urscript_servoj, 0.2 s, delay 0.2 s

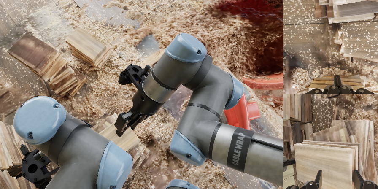R joints -31 -113 -94 -45 124 31, 337 319 179, -35 51 -79, 42 -66 -62, 53. L joints -37 -65 -127 -82 96 -71, 255 437 178, -13 1 -99, 82 56 -10, 0. Camera 194 281 811, 37 -3 -93, -9 -100 0
servoj([-0.5407, -1.9735, -1.6443, -0.7845, 2.1700, 0.5445]) # right
rq_move(101) # right
servoj([-0.6404, -1.1432, -2.2126, -1.4306, 1.6836, -1.2474]) # left
rq_move(255) # left

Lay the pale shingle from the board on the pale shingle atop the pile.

servoj([-0.5565, -1.9582, -1.6460, -0.8094, 2.1809, 0.5212]) # right
rq_move(104) # right
servoj([-0.5999, -1.1334, -2.1928, -1.4587, 1.6795, -1.2056]) # left
